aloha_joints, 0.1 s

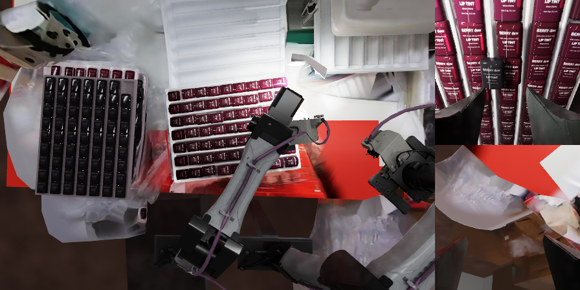R joints -43 109 110 -91 0 -90, 228 -395 281, -2 1 -100, 73 -68 -2, 87. L joints -31 118 95 -58 11 51, 348 -86 160, 3 -23 -97, -99 -12 0, 45. Camera 295 -2 939, 4 6 -100, 0 -100 -6
[-0.544, 2.061, 1.666, -1.020, 0.185, 0.888, 0.52, -0.752, 1.908, 1.917, -1.596, 0.003, -1.575, 1.00]

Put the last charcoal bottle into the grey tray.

[-0.525, 2.106, 1.731, -1.028, 0.194, 0.910, 0.52, -0.752, 1.908, 1.917, -1.596, 0.003, -1.575, 1.00]
